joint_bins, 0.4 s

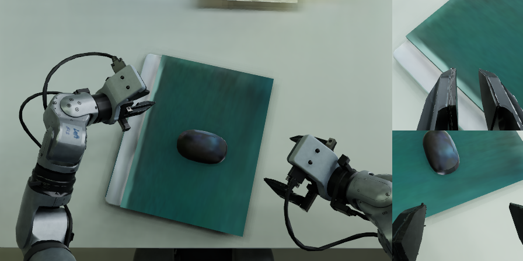R joints -5 -61 -17 -49 48 69 38, 214 -137 134, 38 57 -73, 83 -56 0, 80. L joints -39 43 -13 -1 -5 48 -59, 343 109 78, 38 -63 -68, -86 -51 0, 20. Camera 144 10 702, 21 0 -98, 1 -100 0

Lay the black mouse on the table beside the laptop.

91 127 170 137 128 131 119 255 128 122 140 144 127 120 137 0
